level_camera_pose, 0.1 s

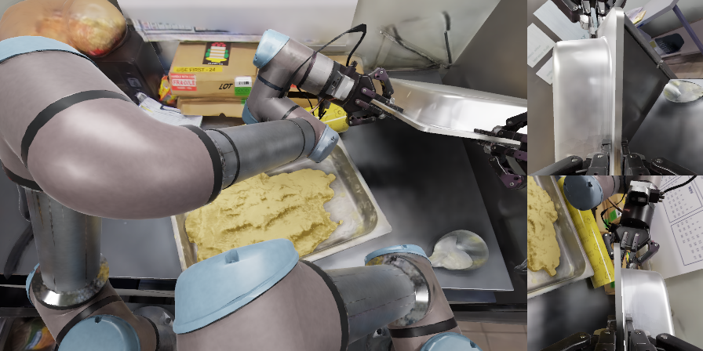R 366 409 267, -32 62 71, 18 -70 69, 11. L 272 493 390, 90 35 -25, -43 71 -56, 12. Camera 769, -2 90 44, 100 3 0
R591602317468562571518430569011 L568623348590535475457571444012

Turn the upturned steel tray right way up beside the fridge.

R592598317471563572525432569000 L568617349590534472456571445000
